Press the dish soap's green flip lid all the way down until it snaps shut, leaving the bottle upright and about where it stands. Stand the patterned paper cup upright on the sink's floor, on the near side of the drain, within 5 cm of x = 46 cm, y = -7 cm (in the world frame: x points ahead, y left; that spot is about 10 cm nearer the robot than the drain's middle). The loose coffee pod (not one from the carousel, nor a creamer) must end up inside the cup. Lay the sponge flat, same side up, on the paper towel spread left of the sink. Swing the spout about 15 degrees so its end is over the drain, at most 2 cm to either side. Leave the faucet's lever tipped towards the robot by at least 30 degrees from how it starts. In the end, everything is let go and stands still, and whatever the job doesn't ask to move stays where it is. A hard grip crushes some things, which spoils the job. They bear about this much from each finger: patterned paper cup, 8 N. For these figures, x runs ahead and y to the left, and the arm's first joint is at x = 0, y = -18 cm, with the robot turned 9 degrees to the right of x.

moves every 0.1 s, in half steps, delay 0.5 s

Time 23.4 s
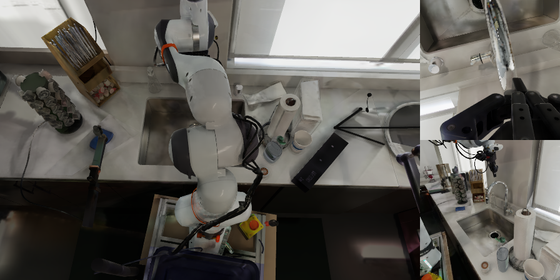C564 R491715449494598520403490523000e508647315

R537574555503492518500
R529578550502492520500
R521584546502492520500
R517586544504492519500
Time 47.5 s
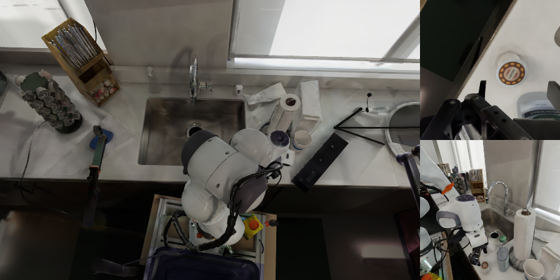C564 R572796352506600503450500587074e514644299

R515532517
R515532517
R515534517
R513528515
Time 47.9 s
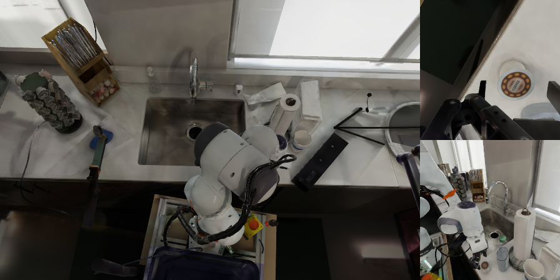C564 R572802351505600502450501587074e521646303

R515524514
R515518511
R515514511
R517512510
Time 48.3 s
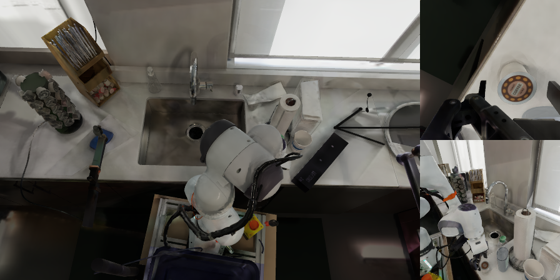C564 R572805351506600502450501587074e524646305

R515512511
R513512508
R509510506
R505506504
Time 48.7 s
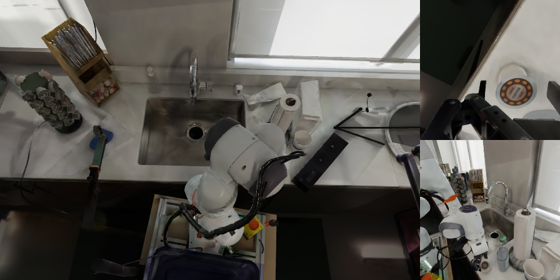C564 R572806352505600502450501587074e527647307

hold
hold
R499496498
R499496498
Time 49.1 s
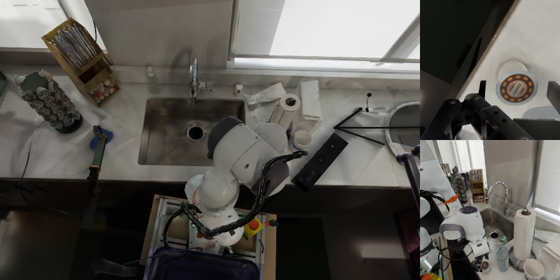C564 R573807353506600503451500587074e528648308

R499496498
R499496498
R499496498
R499496498
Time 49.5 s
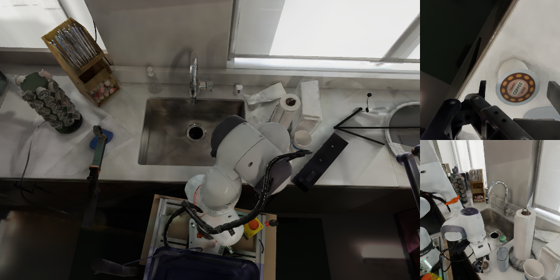C564 R574808353505600504451500587074e530648309

R499496498
R499496498
R499496498499500498460
R499496498499500498460
R496498498500502500460
R494498499500502500460
R494500499500502500460
R493500497498502501460
R494500499498500501460
R497500500498500501460
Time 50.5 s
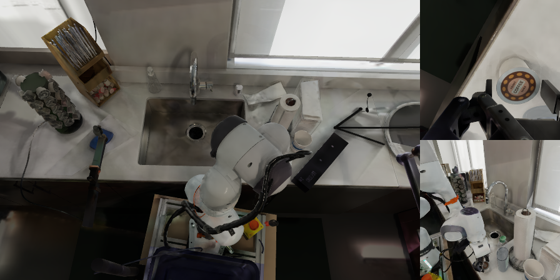C564 R574808353506600504450500587051e530648309

hold
hold
hold
R501456487498484501490
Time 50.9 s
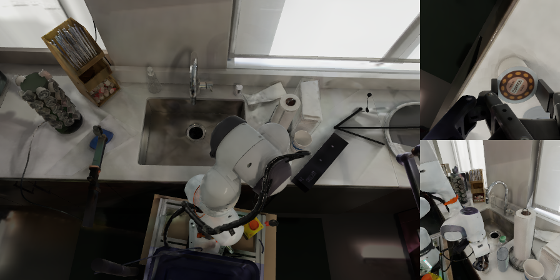C564 R574807353506600503451500587049e529648309

R501414477497468500490
R540394473490470493490
R575386470485478483490
R597406470483488480490
R607430470482494481490
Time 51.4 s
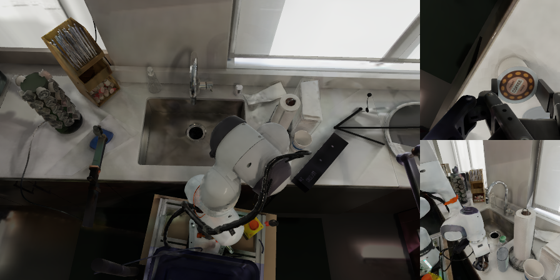C564 R574807353506600503451500587049e526647307

R605452478483498483490
R604464487481498484490
R604468494482498486490
R605470498482500486490
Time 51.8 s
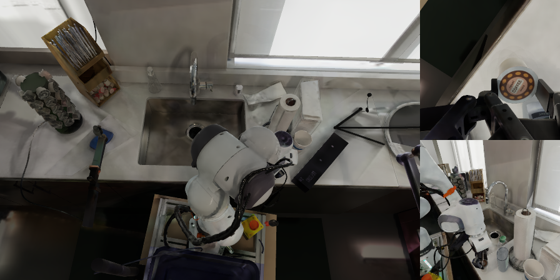C564 R581793350510599499441507580049e516645300

R607474514479500485490
R606478527478500484490
R604480538478500484490
R588490547486484495490
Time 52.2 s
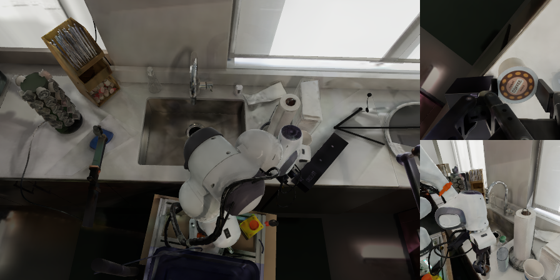C564 R594785345519598491442519579049e513644298

R571498550494468505490
R558504552498454514490
R549506551500446517490
R542506558502442520490
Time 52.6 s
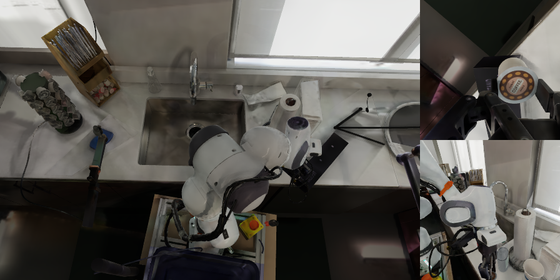C564 R607778346528594481445532577049e517645300

R540506562505442521490
R536510570507440520490
R534512577507440520490
R529514585506440518490
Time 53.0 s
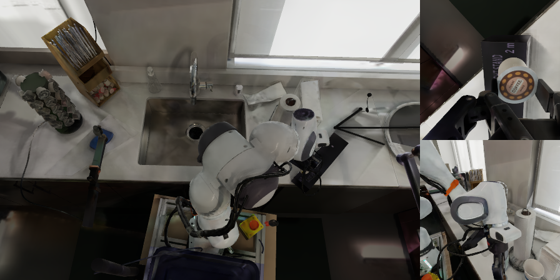C564 R614776351529594483432533566049e522645302

R527514589506440518490
R524514591507440520490
R521514591505440521490
R520514592505440521490
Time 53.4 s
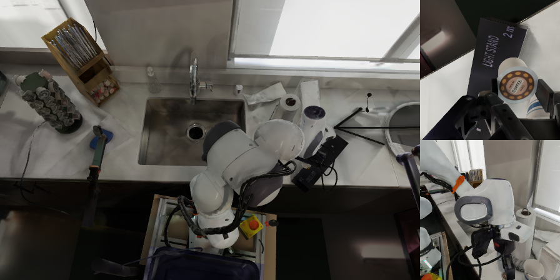C564 R617774358523597491414525545049e525646304

R520514592505440521490
R520514572505456516490
R519514568503460515490
R517514561505462514490
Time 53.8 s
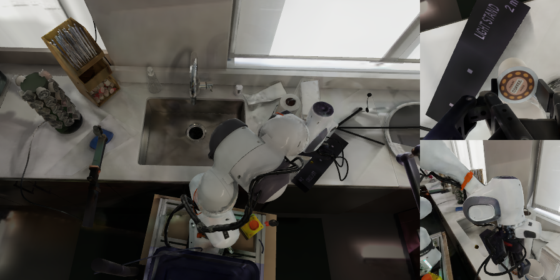C564 R618774368517599499403517520049e529648306

R517512561505462514490
R516512550505472511490
R517512547505476511490
R516512543504478509490
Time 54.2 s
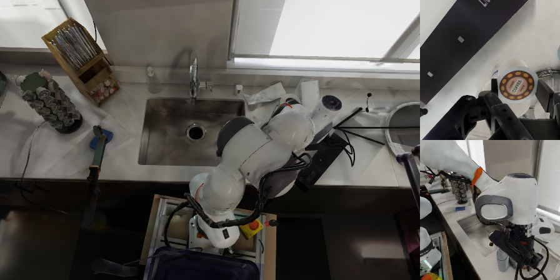C564 R619774377510600502401510497049e534650309

R515512541504478509490
R515510541504480509490
R515510541505480511490
R517510540505480511490
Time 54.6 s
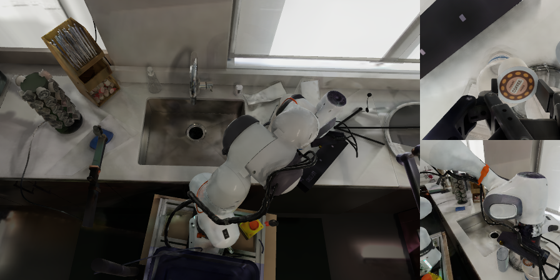C564 R619774382505600504402506483049e538651311

R516510535506482508490
R517512530505488506490
R515512524506492505490
R512510521506494505490
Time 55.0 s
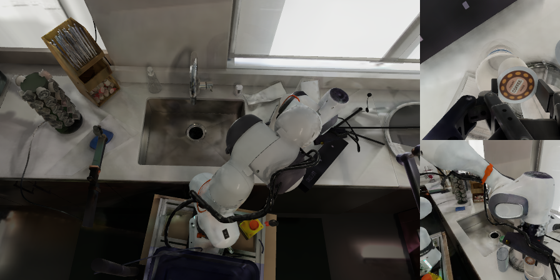C564 R619774386502600504403503475049e540653312

R513510518505494504490
R513508518505494504490
R513508515504496505490
R510508510
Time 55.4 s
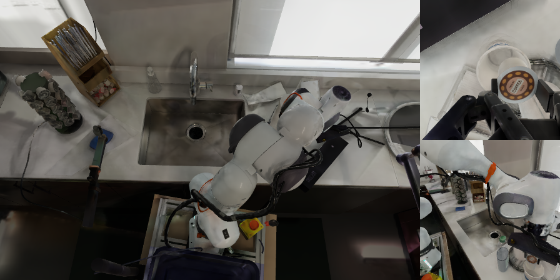C564 R619775388500600504405501470049e542654313

R506506505
R502502503
hold
R497496500
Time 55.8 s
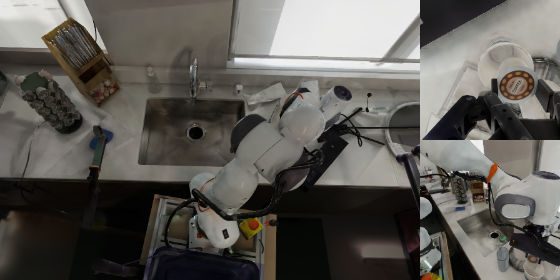C564 R620775389499600506405501468049e544654313

R496496498
R496496495
R496496495
R496496495
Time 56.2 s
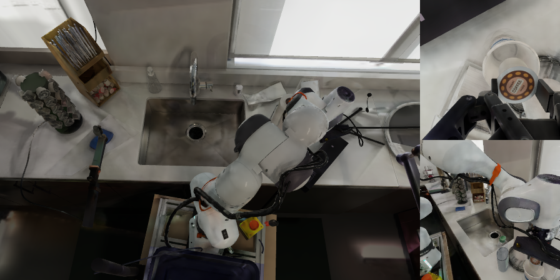C564 R621776390497600507405499467049e546656314

R498496497
R498496497
R498496497
R498518497
R498534497
R498548497
R502554499
R507554503
R510550503
R511544505501500494490
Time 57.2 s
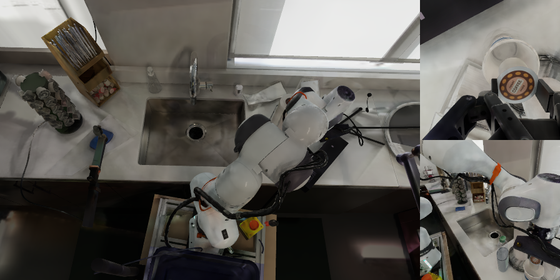C564 R621776390497600506406499467049e546656314

R511540505503500493490
R511536505503500493490
R511534505500500493490
R511534505500500493490
